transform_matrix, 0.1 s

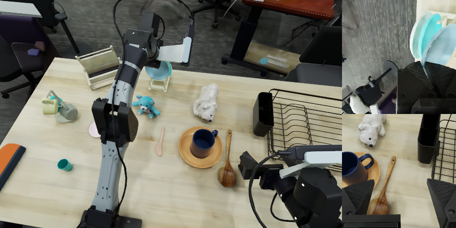R 251 -193 200, 85 16 -50, 19 -98 0, 92. L 620 195 166, 59 -5 -81, -80 7 -59, 6. Camera 11 49 758, 51 8 -86, 15 -99 0
right matrix: 0.496 0.185 0.848 0.251 0.095 -0.983 0.159 -0.193 0.863 0.002 -0.505 0.200; gripper: 0.092
left matrix: -0.085 -0.804 0.588 0.620 -0.996 0.070 -0.047 0.195 -0.003 -0.590 -0.807 0.166; gripper: 0.006

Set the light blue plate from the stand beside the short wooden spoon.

right matrix: 0.497 0.185 0.848 0.251 0.096 -0.983 0.159 -0.193 0.863 0.002 -0.506 0.200; gripper: 0.093
left matrix: -0.071 -0.694 0.716 0.601 -0.997 0.038 -0.062 0.195 0.016 -0.719 -0.695 0.256; gripper: 0.000
